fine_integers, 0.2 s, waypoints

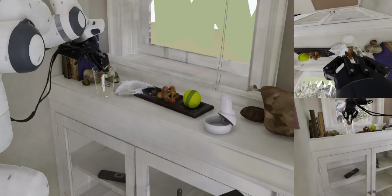R 663 99 107, 45 -18 -87, 35 94 -2, 27. Camera -492 -622 550, 84 39 -38, 42 -91 0
66298,9950,10703,4602,26013,-1432,2676

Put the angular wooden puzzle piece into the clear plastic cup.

66340,10172,9529,4504,26734,-1002,7
